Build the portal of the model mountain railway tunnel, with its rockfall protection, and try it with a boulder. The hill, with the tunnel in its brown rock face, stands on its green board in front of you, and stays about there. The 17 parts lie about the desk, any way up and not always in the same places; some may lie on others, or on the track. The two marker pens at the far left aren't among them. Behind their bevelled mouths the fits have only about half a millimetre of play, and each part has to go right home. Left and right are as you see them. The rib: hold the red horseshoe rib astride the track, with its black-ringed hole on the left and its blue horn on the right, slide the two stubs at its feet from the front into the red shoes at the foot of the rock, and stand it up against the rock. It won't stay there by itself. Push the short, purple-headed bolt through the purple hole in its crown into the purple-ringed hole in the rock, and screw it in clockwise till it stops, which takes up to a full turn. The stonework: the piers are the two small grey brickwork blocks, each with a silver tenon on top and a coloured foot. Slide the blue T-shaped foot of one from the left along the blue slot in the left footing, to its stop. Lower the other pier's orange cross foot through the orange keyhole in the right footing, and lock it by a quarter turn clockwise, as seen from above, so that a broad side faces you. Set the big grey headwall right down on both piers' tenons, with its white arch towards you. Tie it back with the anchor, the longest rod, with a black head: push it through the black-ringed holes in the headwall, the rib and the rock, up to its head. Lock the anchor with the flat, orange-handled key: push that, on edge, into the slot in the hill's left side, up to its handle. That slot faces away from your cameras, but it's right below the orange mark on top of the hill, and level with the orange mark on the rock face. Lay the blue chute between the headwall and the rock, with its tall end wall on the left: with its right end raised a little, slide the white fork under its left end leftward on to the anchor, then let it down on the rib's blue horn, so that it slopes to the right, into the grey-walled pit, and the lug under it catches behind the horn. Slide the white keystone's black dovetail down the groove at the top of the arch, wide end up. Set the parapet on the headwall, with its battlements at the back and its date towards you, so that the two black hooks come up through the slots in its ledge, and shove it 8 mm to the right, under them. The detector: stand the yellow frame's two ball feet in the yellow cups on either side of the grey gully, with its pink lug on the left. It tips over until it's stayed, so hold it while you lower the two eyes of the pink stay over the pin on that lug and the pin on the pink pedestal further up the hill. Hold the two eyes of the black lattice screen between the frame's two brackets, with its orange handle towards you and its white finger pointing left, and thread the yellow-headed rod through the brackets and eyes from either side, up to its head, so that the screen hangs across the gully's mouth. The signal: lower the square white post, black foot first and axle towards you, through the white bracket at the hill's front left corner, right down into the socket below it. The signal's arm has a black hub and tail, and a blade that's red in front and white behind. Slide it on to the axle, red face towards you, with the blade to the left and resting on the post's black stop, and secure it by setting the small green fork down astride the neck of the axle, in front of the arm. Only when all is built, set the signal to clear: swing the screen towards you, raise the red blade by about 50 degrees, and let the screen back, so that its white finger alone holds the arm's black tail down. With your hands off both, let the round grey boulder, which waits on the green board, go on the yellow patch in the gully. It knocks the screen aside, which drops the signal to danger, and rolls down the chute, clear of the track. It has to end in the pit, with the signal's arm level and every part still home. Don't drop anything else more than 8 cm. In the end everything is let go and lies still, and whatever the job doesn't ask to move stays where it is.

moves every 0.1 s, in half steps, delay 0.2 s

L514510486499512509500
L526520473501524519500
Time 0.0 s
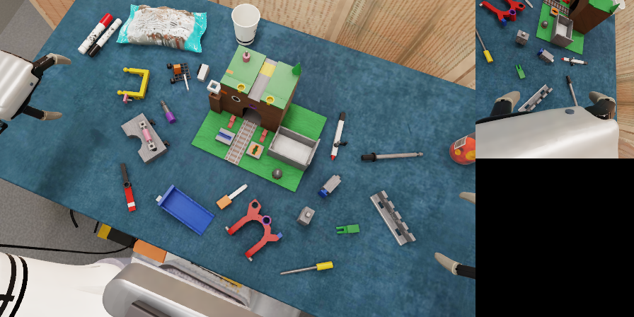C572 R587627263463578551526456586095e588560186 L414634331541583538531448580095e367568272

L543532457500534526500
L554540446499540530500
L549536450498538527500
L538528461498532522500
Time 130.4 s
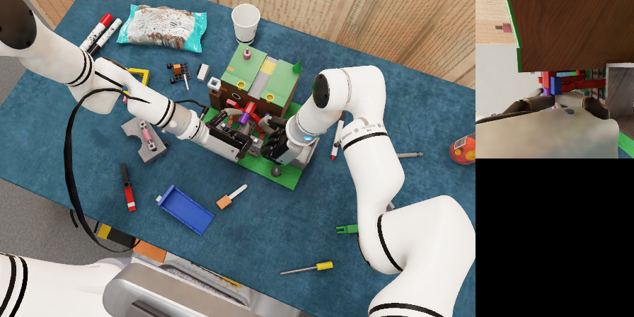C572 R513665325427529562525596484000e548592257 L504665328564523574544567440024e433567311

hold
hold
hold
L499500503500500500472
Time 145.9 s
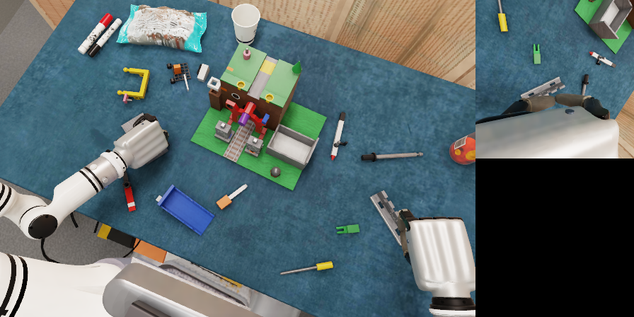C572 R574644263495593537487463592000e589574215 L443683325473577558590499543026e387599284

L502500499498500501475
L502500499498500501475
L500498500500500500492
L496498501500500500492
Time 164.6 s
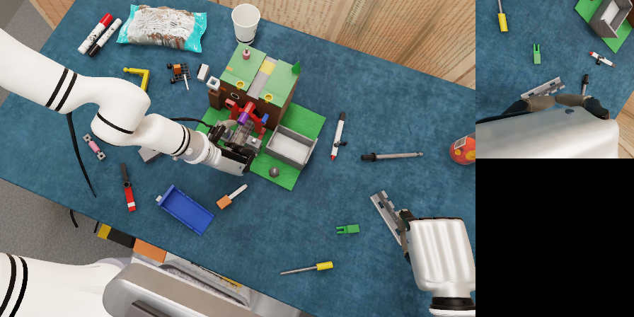C572 R574644263495593537487463592000e589574215 L500664321544529585541578453029e415571310

L494492491479500459500
L495492487477502460500
L497494488486502475500
L501498491495500493500
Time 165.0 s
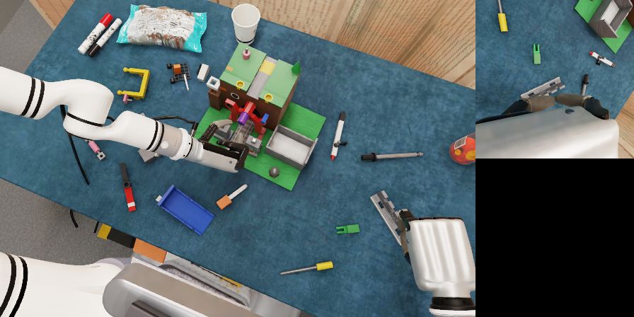C572 R574644263495593537487463592000e589574215 L498662320552527581562555443029e403577306

L502500495
hold
hold
hold
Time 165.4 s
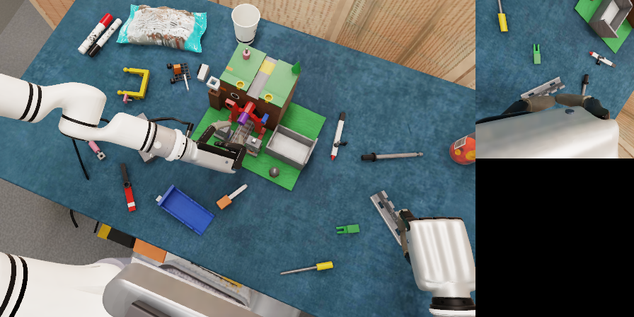C572 R574644263495593537487463592000e589574215 L498662319552527581563551442029e401580304

hold
L488502498495484493540
L478502498488470487540
L457508496481456484536
L445508496480450482522
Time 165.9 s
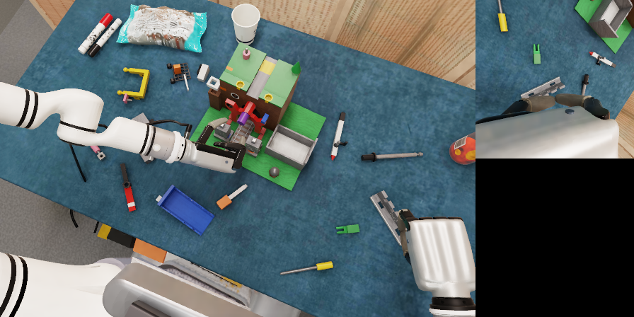C572 R574644263495593537487463592000e589574215 L496662319545527585571547447062e395585298

L431514495478448483511
L430512498479448480500
L428514498479446480500
L426514499479446480500
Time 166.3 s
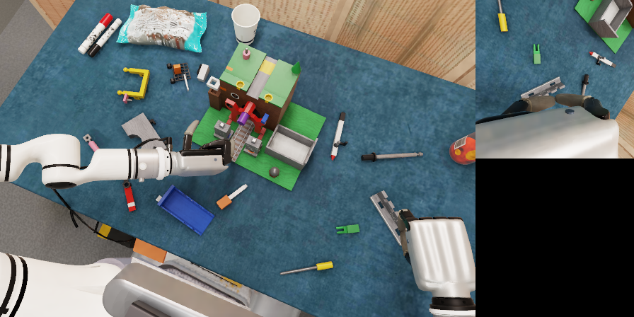C572 R574644263495593537487463592000e589574215 L483664318518535592591530471081e382598276

L425516502481448480500
L424516504481448480500
L423520507481448480500
L421522508481448480500
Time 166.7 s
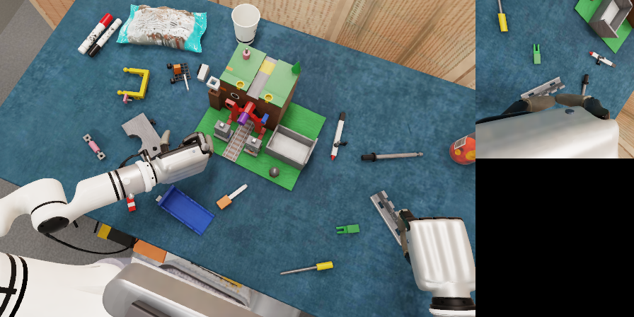C572 R574644263495593537487463592000e589574215 L468667318489548587599515504081e379606251

L427524512484454481500
L436524513485458484500
L464514508493476492500
L490504502497492497500
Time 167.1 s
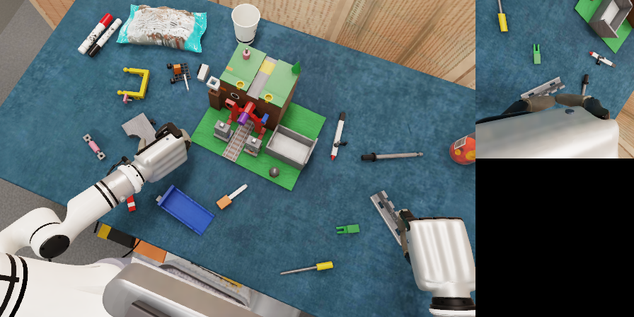C572 R574644263495593537487463592000e589574215 L453672320469560574593505535081e382608237

hold
hold
hold
hold
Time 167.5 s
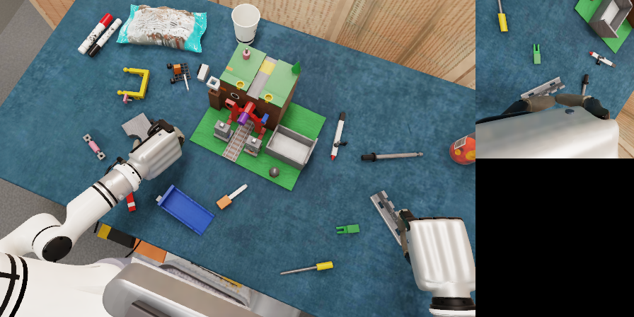C572 R574644263495593537487463592000e589574215 L452672320467562572592505538081e384609233

L480512508496488495500
L459524516492474490500
L451534524489470489500
L458534525491476488500
L471526520495484493500
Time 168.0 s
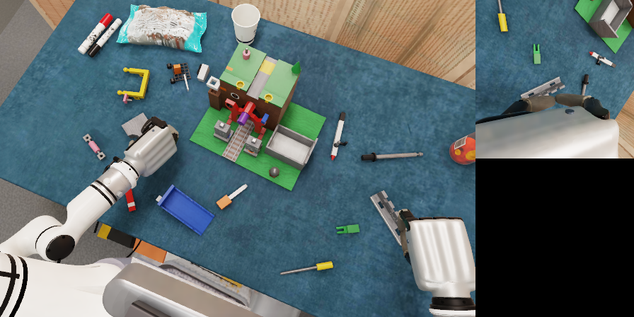C572 R574644263495593537487463592000e589574215 L446677323461567563586502551081e386611232

L482520520499490496500
L488520520499494496500
L493512514
L496508510
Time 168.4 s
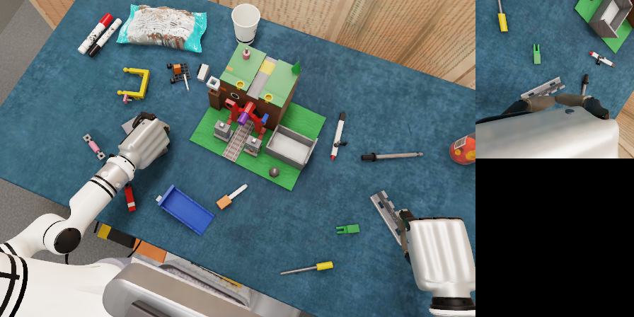C572 R574644263495593537487463592000e589574215 L441682327458570558581501558081e388613234

L494512511e490498530
L492512512e489498532
L494506507
L496506506
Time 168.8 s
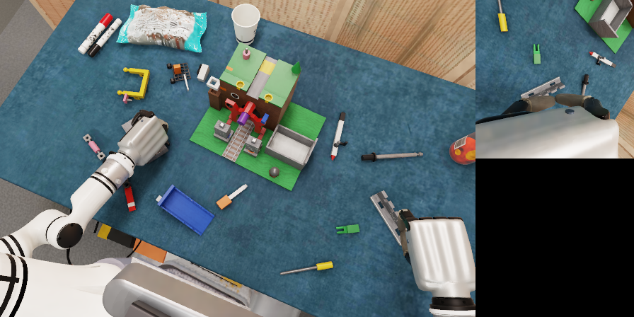C572 R574644263495593537487463592000e589574215 L439684329458570558581500558081e388614238

L496508506
L495508509
L493508509
L494506507
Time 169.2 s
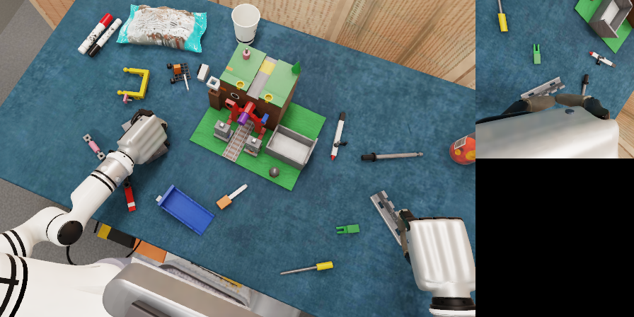C572 R574644263495593537487463592000e589574215 L439686330459571557581500558081e387614241

L497502503e493496516
Le494496513
hold
hold
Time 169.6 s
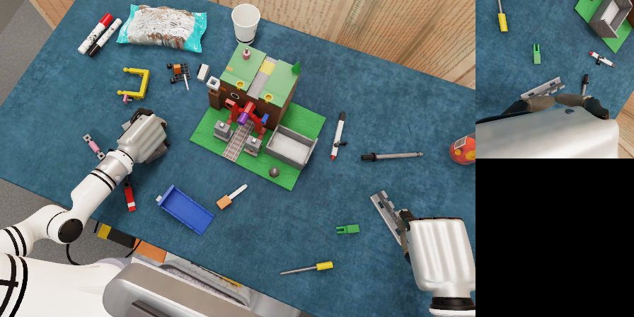C572 R574644263495593537487463592000e589574215 L438687331459571558581500558081e387614243

hold
L500500500501500502460
L500500500501500502460
L502500499500500500460
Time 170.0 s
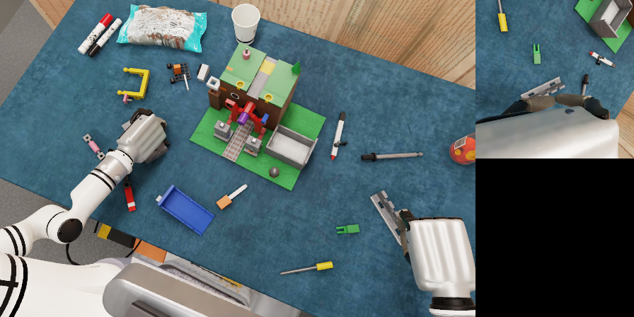C572 R574644263495593537487463592000e589574215 L438687331458570558581501558076e387614244

L500500500500500500460
L500500500500500500460
hold
hold
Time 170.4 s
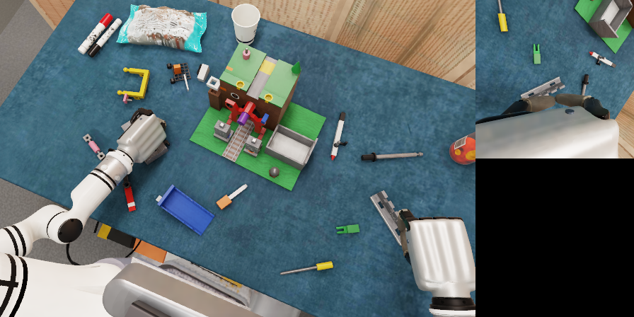C572 R574644263495593537487463592000e589573216 L438687331458570558581501558076e386613243

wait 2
R490496506497494510535 L500478500
R480494514493490520535 L500458500
R463492526489484526520 L504436494492508490490
R446490532487480531505 L509428486484514483490
R434488539488480535500e494464535 L521422472480522476490
R430488541488480535500e493470535 L535424458473528470490
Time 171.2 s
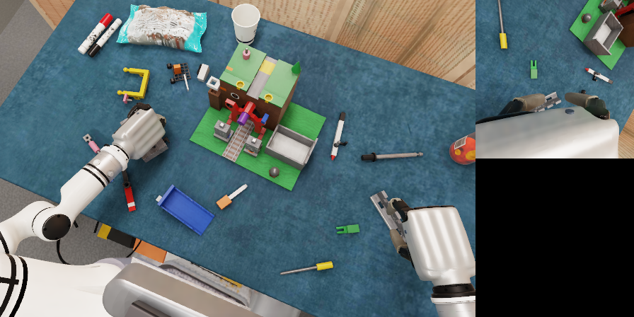C572 R567642268472592529485466593027e588569221 L441674330467576556584497554076e379605244

R425488543488480535500 L546430454475534469490
R421486545487480533500 L549436455477532470490
R418488543488480535500 L553442451479534470490
R416488544488480535500 L557444449478532468490
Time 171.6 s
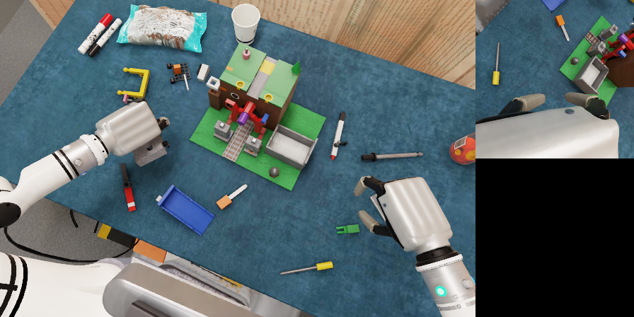C572 R551639277445582515481470594027e586564230 L450661319498591541591485538076e368587259

R416492542487480533500 L557450449478532468490
R414490543489480532500 L559452448478532468490
R413494541489480532500 L559456448478534466490
R412494539489482532500 L561458448477532464490
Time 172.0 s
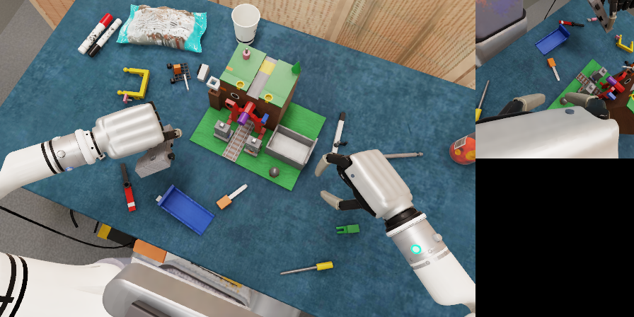C572 R533637285424565499475474593027e581565239 L462651308529594520592467523076e370577275

R410498534489482532500 L562462445477532464490
R409498530491482532500 L563464442477532464490
R411504520492484529500e470548521 L560466446477532464490
R413506515491486527500e467550515 L557468449474530463490
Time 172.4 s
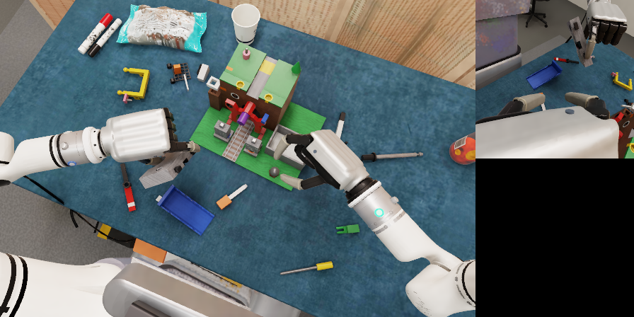C572 R515636292412544483470475592027e574572246 L474644298553585493585448512076e378581285

R428510503493490520500 L545476461478526466490
R443510497496492512500 L533482470481524469490
R471506497499496507500 L517488483491514482490
R489502500 L509492490500506494490
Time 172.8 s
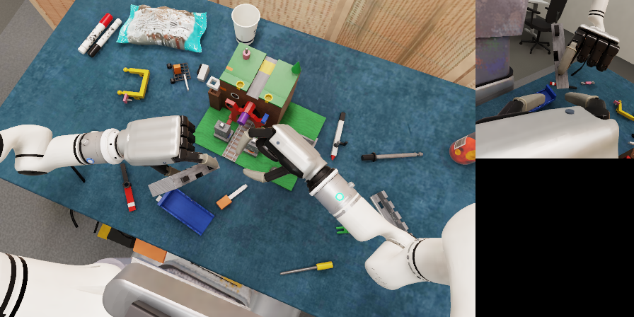C572 R500637293408529474467475591027e568580249 L483640290567567469572431508076e387591290

L500498496
hold
hold
hold
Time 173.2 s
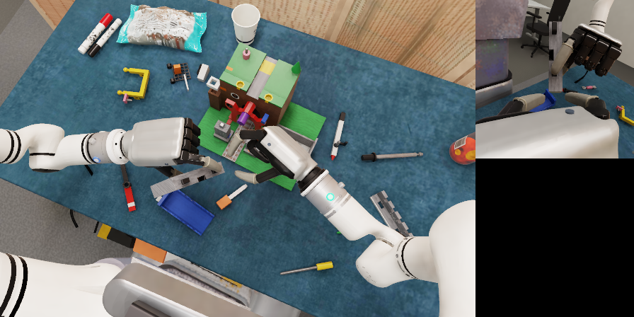C572 R499638293408528474466474590027e567582250 L484639289568565467571430506076e390595291

hold
R488504498
R479508496498498501500
R483508496
R486506497
R484504498
R483504496
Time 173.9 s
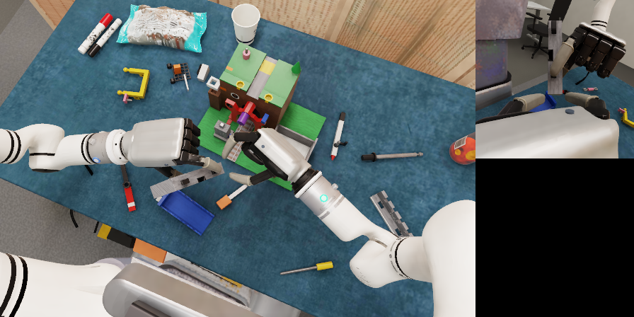C572 R496639293408528473466474590027e566584250 L484639289568565467571430506076e390595291

R486504497
R486504497
R483504496
R488502496
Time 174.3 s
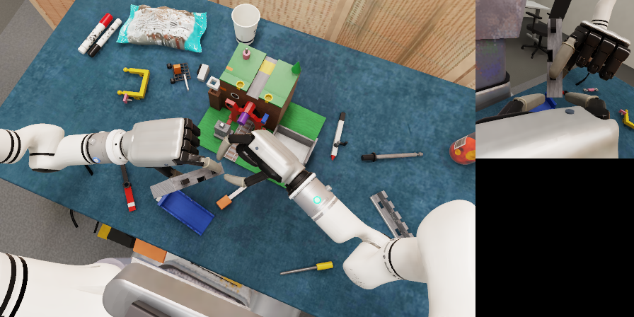C572 R493640292408528473466474590027e565585250 L484639289568565467571430506076e390594291

R495502498
hold
hold
hold
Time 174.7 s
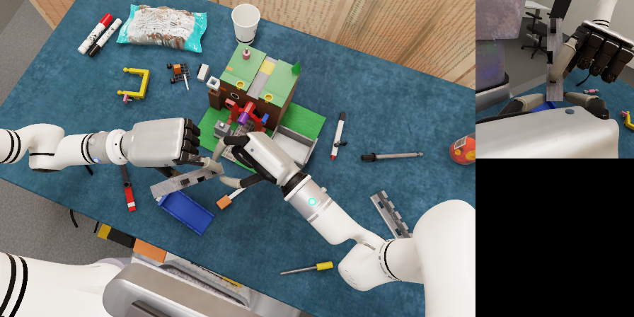C572 R491640291408527473466474590027e564585250 L484639289568565467571430506076e390594291

hold
R498500501500500500469
R498500501500500500469
R500500500500500500485
R500500500500500500485
R500500500500500500485
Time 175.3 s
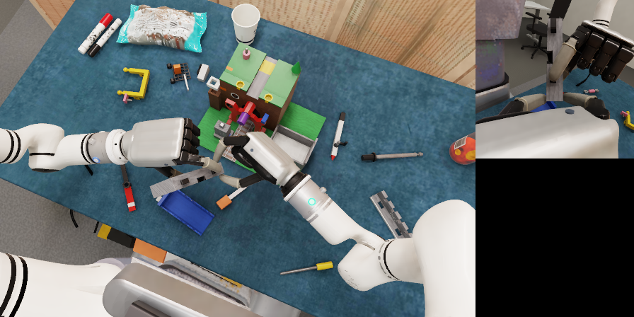C572 R491640291408527473466474590021e564585250 L484639289568565467571430506076e390594291

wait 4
L500500500498500501519
L500500500498500501519
L500500500500500500514
L501502502500500500505
hold
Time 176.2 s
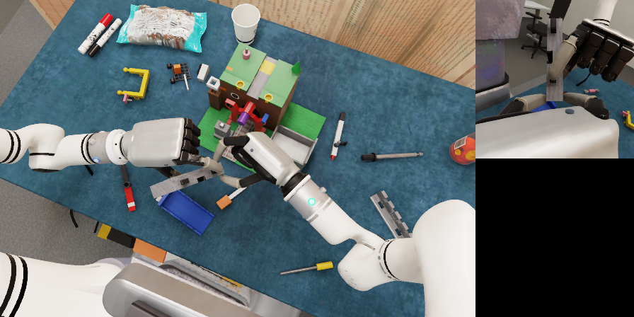C572 R491640291408528473466475590021e564585250 L484639289568565466571429506081e390594291

hold
L484484509
L470470516
L452462526501494504500
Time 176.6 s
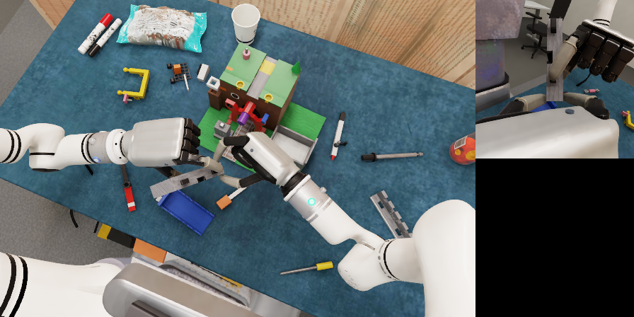C572 R491640291408528473466475590021e564585250 L483638289568565466571429506082e389592291

L445460529502488506500
R501488508496512491490 L418474543506474515500
R502478516493524481490 L397486556509464522500
R505462528486532475490 L384508561507456529500
